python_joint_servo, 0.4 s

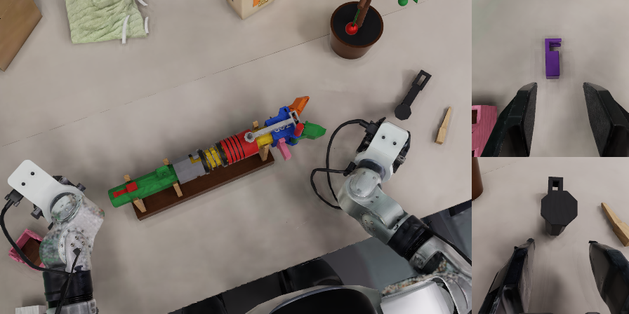R joints -4 -38 28 -3 54 -6 -74, 285 -314 35, 57 -75 -32, -78 -62 6, 43. L joints -33 51 -18 14 -92 37 59, 375 299 61, 58 38 -72, 56 -83 1, 36. Camera 66 65 940, 28 -10 -96, -33 -94 0
right.servo_j([-0.073, -0.662, 0.495, -0.056, 0.938, -0.108, -1.291])
right.gripper.move(0.043)
left.servo_j([-0.575, 0.896, -0.306, 0.251, -1.598, 0.644, 1.032])
left.gripper.move(0.036)

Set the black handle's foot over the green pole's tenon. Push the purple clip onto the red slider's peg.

right.servo_j([-0.088, -0.632, 0.460, -0.032, 0.966, -0.111, -1.276])
right.gripper.move(0.042)
left.servo_j([-0.562, 0.860, -0.330, 0.316, -1.546, 0.595, 1.012])
left.gripper.move(0.035)
